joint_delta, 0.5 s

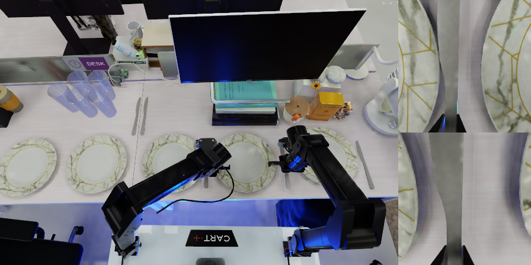R joints 3 91 62 -61 0 3, 265 -290 51, -1 0 -100, 1 -100 0, 11. L joints -51 108 81 -52 -11 -50, 268 19 55, 26 -2 -97, -1 -100 2, 11. Camera 7 11 927, 43 4 -90, 0 -100 -4

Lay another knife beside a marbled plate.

R487531445582500479489 L476536459563487462489
